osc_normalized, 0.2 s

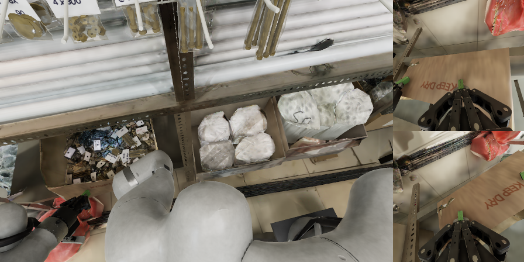R 350 172 115, 53 21 -82, 18 92 36, 0. L 344 399 115, 70 -29 -66, 20 96 -21, 0. Camera 100 -10 1002, 43 -10 -90, -22 -98 0

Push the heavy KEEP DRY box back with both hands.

[-0.136, -0.009, -0.047, -0.015, 0.058, 0.011, 1.00, -0.166, -0.028, -0.051, -0.023, 0.066, -0.031, 1.00]
